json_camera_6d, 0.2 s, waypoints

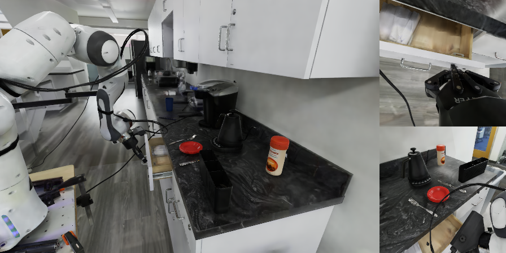R -260 196 1064, 49 79 37, 39 18 -90, 0. Camera 710, 2 -93 -37
{"arm": {"position": [-0.260, 0.196, 1.064], "rotation": [0.782, -0.583, 0.221, 0.390, 0.181, -0.903], "gripper": 0.000}}

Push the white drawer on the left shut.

{"arm": {"position": [-0.214, 0.191, 1.092], "rotation": [0.733, -0.657, 0.176, 0.362, 0.158, -0.919], "gripper": 0.000}}
